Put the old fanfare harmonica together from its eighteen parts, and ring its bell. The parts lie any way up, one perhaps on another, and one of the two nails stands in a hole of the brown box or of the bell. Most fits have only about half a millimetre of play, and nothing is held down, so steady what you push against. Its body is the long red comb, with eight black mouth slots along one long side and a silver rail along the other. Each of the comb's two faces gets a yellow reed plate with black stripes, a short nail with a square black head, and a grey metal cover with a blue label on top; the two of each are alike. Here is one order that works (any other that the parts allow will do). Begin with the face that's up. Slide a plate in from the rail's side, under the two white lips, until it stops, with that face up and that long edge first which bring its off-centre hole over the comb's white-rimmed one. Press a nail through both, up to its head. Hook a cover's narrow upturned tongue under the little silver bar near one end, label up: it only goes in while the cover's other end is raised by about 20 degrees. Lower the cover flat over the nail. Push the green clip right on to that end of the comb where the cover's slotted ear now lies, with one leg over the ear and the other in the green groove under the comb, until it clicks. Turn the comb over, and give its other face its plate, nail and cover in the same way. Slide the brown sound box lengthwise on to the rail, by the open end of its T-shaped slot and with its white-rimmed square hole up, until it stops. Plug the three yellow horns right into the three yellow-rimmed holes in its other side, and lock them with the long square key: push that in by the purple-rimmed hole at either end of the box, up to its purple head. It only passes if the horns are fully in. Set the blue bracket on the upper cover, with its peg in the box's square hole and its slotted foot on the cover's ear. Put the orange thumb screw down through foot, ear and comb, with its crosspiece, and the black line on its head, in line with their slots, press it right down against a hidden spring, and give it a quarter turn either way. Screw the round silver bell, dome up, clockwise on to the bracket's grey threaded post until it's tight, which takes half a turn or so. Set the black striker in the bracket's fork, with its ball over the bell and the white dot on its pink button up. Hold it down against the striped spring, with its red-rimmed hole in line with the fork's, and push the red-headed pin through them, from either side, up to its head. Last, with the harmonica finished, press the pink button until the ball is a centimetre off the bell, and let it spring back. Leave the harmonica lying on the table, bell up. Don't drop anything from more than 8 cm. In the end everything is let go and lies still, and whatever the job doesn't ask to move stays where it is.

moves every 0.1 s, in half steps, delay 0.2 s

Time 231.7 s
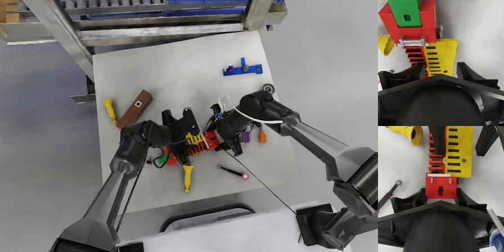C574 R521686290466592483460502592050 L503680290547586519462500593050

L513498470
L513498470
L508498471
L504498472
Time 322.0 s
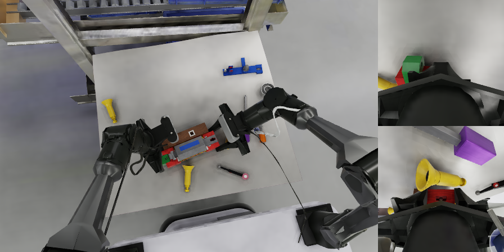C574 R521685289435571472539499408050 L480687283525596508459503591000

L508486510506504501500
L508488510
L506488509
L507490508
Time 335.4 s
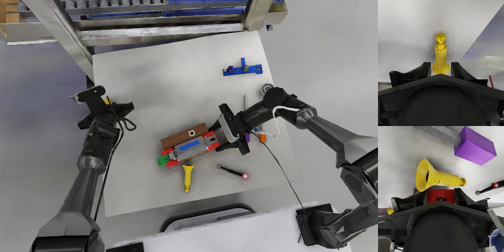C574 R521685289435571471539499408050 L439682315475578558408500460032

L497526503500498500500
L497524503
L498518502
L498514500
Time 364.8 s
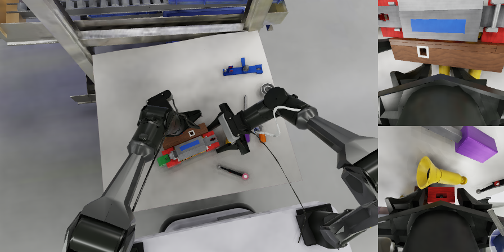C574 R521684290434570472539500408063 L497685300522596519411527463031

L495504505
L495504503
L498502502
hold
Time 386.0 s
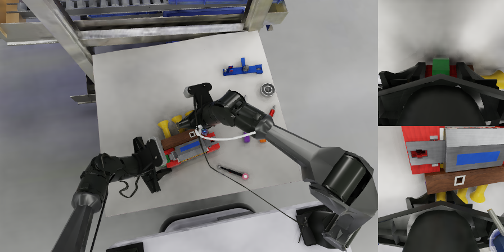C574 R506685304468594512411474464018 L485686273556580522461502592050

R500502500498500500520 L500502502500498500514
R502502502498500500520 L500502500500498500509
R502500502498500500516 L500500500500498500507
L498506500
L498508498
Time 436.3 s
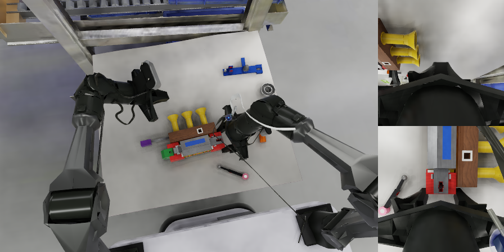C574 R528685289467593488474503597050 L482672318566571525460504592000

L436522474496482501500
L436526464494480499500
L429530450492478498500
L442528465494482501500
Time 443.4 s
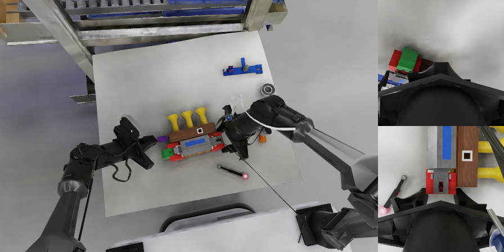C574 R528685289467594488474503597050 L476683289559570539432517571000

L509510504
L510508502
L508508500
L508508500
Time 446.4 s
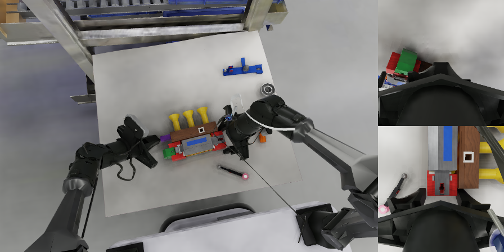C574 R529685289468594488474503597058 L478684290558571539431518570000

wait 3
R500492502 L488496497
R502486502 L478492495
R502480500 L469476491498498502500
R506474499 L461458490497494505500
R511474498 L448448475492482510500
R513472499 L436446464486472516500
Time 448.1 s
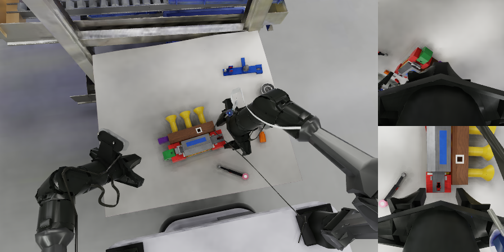C574 R529678294470595495466494594058 L465666270539584537413521544000

R570504582543478472500 L408486472501438525500
R568500586543478472500 L407484476507438524500
R567498588543476472500 L407482478509438524500
R565494588543476470500 L408480480513438523500
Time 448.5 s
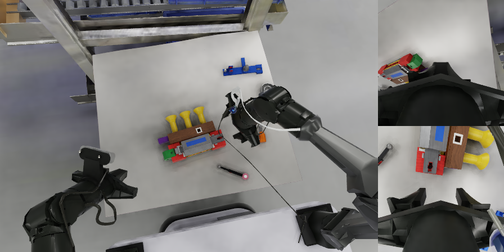C574 R536679303481598510452482586058 L457662260521589539403515518000

R563492589543474470500 L408478482515438524500
R561490589541474470500 L407476484517440524500
R559488588542472468500 L407474486521440525500
R555486587540472468500 L406472488524442523500
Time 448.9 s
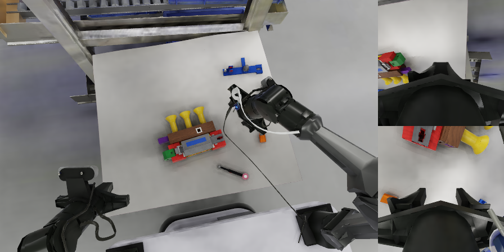C574 R541678312489596526437473573058 L450659252503590543401508490000

R553484587540470466500 L406470488526444524500
R550480584540470466500 L423476504522460523500
R548476584540468466500 L437482517518476520500
R544474583540468466500 L449486528515486517500
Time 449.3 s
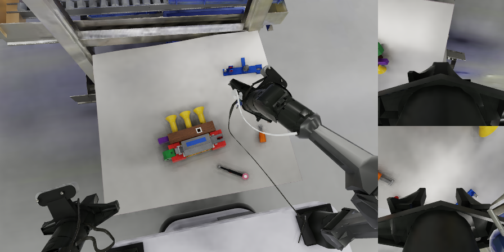C574 R545676322497591540423472557058 L443655245486587547406505465000

R542472581538466465500 L454488533513492517500
R539472578539466463500 L456488536515494517500
R535470575537466463500 L456486536515494517500
R532470572537464463500 L460486536515496515500
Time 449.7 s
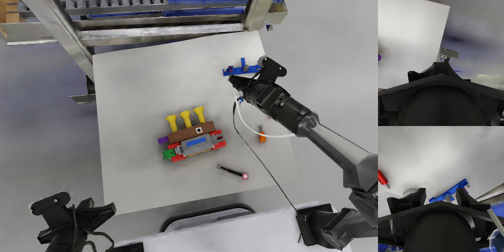C574 R547673331500584554411476538058 L441655244484587547408504462000

R528470569535464462500 L468484534514498513500
R525470567535464460500 L477484530514500511500
R521472564533462460500 L486486526512500509500
R518476561533462460500 L492488519511500506500
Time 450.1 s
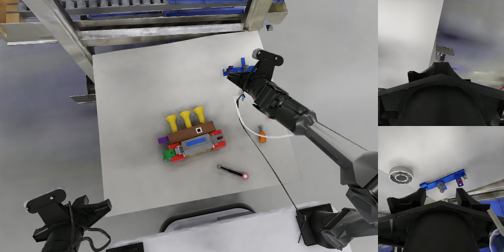C574 R548671339501575566403486518058 L438655246479585548409500460000

R515478556531464462500 L495492513507500504500
R517482545525472471500 L500494508
R519488537519480477500 L501496504
R522494531514488483500
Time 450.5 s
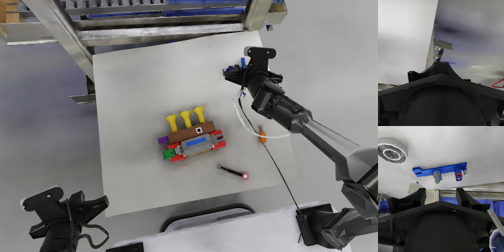C574 R546669345499567574400500499058 L436654248476583551409499459000

R523500527512490484500
R523500527511492486500
R523498527513492486500
R523498527513494488500
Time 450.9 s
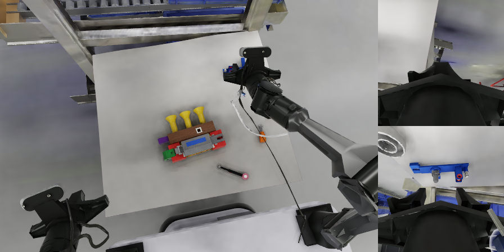C574 R546671347498565576400504494058 L436654248476583551409499459000

R524494523510496490500
R524490520510496492500
R527486518510498492500
R527482516510498492500
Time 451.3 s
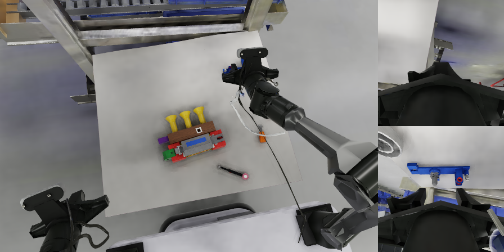C574 R545674349498564577401506492058 L436654248476583551409499459000

R527482516508498491500
R527484516508498491500
R524484513508498493500
R514484509508498493500
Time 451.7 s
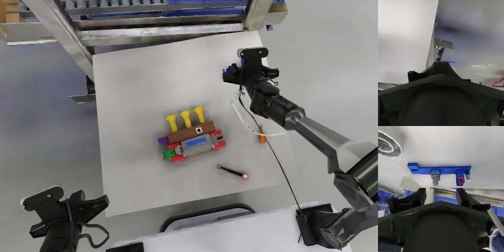C574 R547674350499564577401507492058 L436654248476583551409499459000

R505484505505498497500
R502486502
R500488500
R500494500
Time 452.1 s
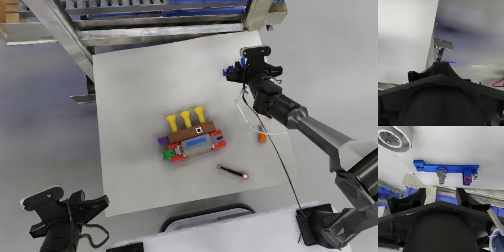C574 R549672351499562579401510491058 L436654248476583551409499459000

hold
hold
hold
R500506502498502502468
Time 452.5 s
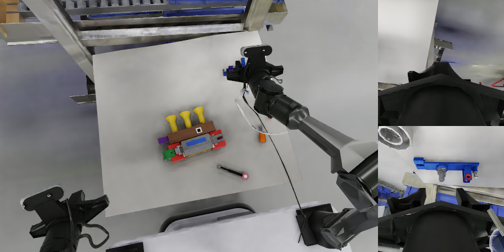C574 R549672351499561579401510491058 L436654248476583551409499459000

R499512506497504505468
R500520508497504503482
R500528508
R501534506
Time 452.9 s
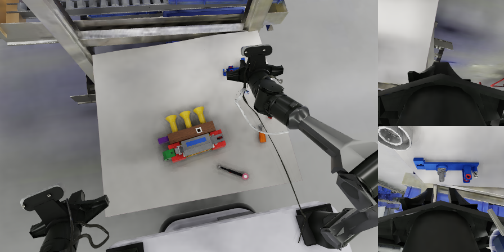C574 R549672351499562579401509492027 L436654248476583551409499459000

R499530506
R499530504
R501532504
R501536504494500499500
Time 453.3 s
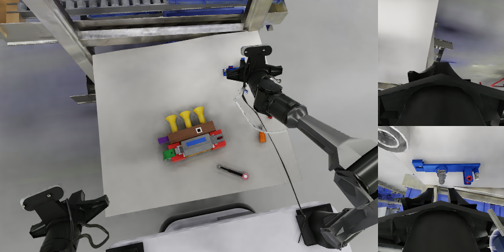C574 R549674352499561579401508493027 L436654248476583551409499459000

R501536504495500497500
R502530502
R500522500
R500516500
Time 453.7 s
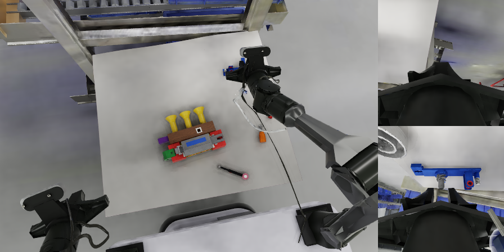C574 R549677353499562578401508492027 L436654248476583551409499459000

R500514500
R500514500
R500514500
R500512500
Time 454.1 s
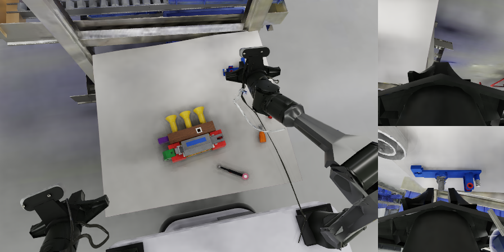C574 R549677353499562578401509492027 L436654248476583551409499459000

R500508500
hold
hold
hold
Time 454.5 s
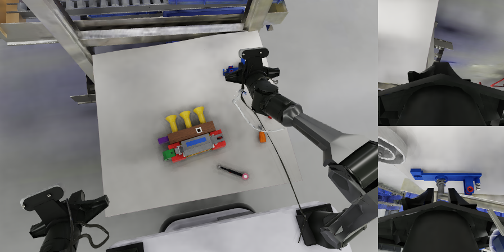C574 R549679353500563578401509492027 L436654248476583551409499459000

hold
R500500500500500500473
R500500500500500500473
R500500500500500500487
R500500500500500500490
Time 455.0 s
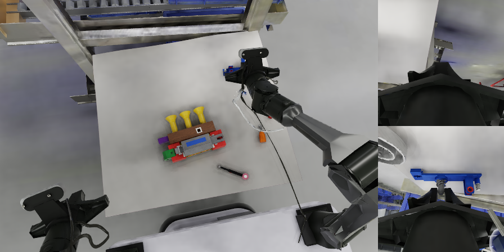C574 R549679353500563578401509492012 L436654248476583551409499459000

R500500500500500500490
R500500500500500500490
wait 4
R491470492500498502490
R481442484
R463436463498494502490
R447436450499494504490
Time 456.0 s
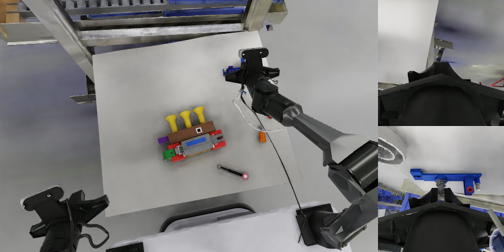C574 R548678352499564577401508491012 L436654248476583551409499459000

R437444440499492506490
R438456436499492506490
R439460432499492506490
R443464431499492504490
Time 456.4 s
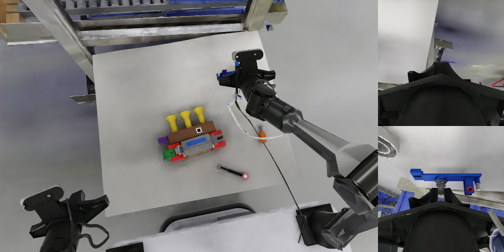C574 R540672344496566575401507488012 L436654248476583551409499459000

R446472425497492503490
R451476422497492503490
R453478423497494505490
R456480419497494505490
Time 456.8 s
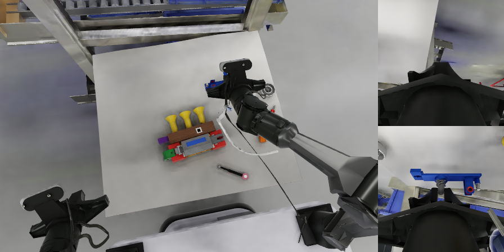C574 R530668332491567574402506483012 L436654248476583551409499459000

R458482417495494505490
R462484418495494503490
R467484417495494503490
R469486414495492503490
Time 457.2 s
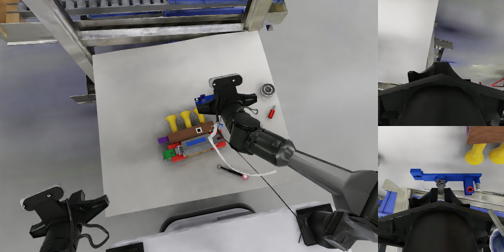C574 R523666319487568572402503478012 L436654248476583551409499459000

R471488414496492501490
R477490415496492501490
R482492422496494501490
R488492434
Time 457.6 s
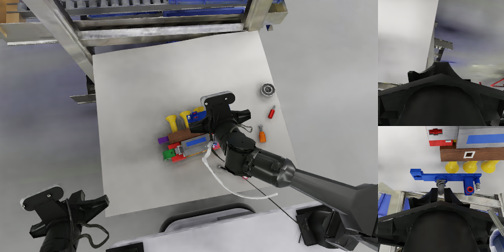C574 R517664306482570569404502473012 L436654248476583551409499459000

R491494447498496500490
R497496465
R500498471
R502500474498498498490
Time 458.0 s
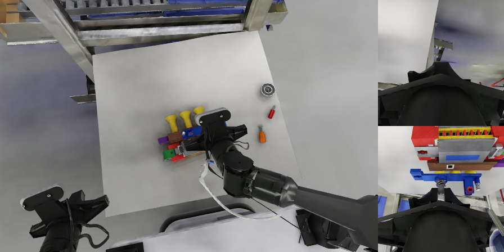C574 R514663296479571567404500470012 L436654248476583551409499459000

R501500476
R501500478
R501500478
R502500480500498498490
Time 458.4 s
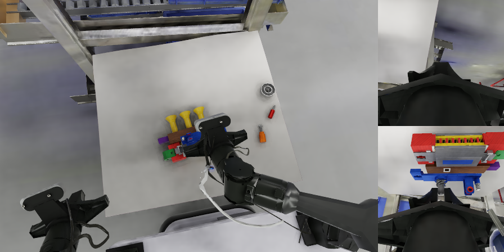C574 R514662293479572567405500470012 L436654248476583551409499459000

R502500480
R503500484
R502500490
R503502495
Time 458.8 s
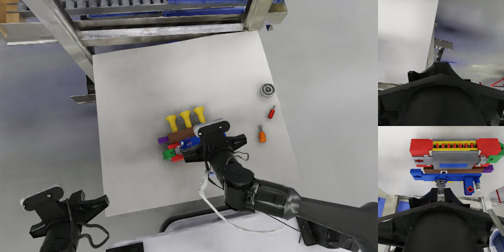C574 R513662290478572566405499469012 L436654248476583551409499459000

R505502497
R504502499
R504502499
hold
hold
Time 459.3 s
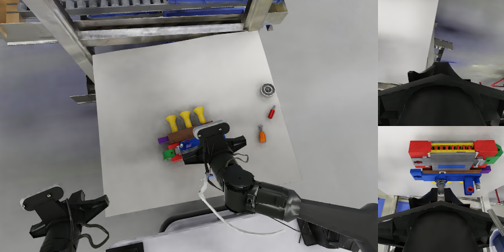C574 R513662289478572566405499469012 L436654248476583551409499459000

hold
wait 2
L523510519500512492500
L545520538499524484500
L543520536499522484500
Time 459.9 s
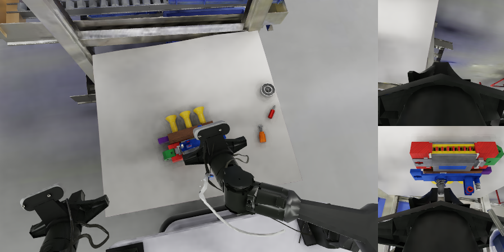C574 R513662289478572566405500469012 L436654249477583551408499460000

L552522542502524480500
L561524548503526478500
L557524541502524480500
L563526542503524476500
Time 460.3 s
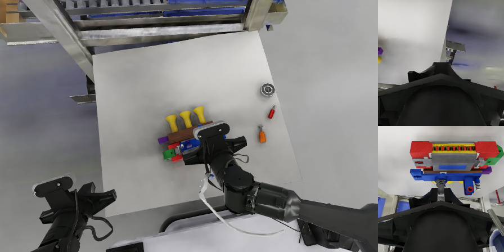C574 R513662289478572566405500469012 L443657256491584554404508473000

L568528545503524474500
L563528540503522474500
L567528541506520473500
L572530544506520471500
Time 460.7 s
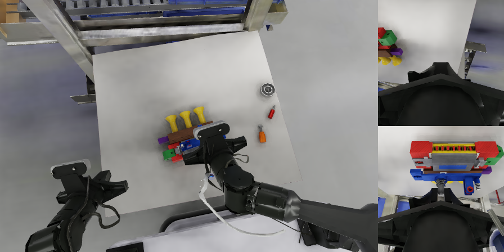C574 R513662289478572566405500469012 L452661263507583555403518486000

L571526542506518471500
L570528546507516469500
L572530548507512469500
L571532550507512467500
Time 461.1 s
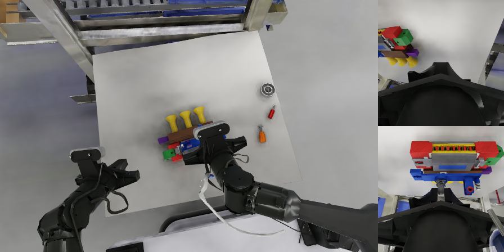C574 R513662289478572566405500469012 L460665271523580556405530497000

L564536544504506470500
L553536538504502472500
L547532528503500476500
L542526521503500478500
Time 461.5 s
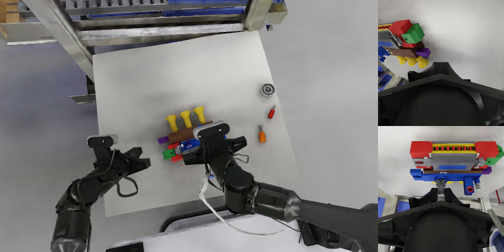C574 R513662289478572566405500469012 L468673281534575557409540501000

L537512510500500482500
L532508503499500484500
L531506496499500485500
L531504496499502485500
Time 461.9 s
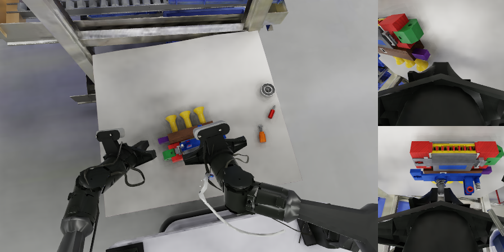C574 R513662289478572566405500469012 L470678286536573558410544500000

L530504494499502485500
L530502492499502484500
L532502493499502484500
L532500493499502484500
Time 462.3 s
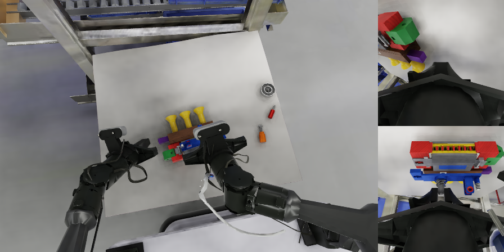C574 R513662289478572566405500469012 L470681287534573559410544498000

L531494490499504485500
L531488488501504486500
L530484486501506486500
L530484486501506486500
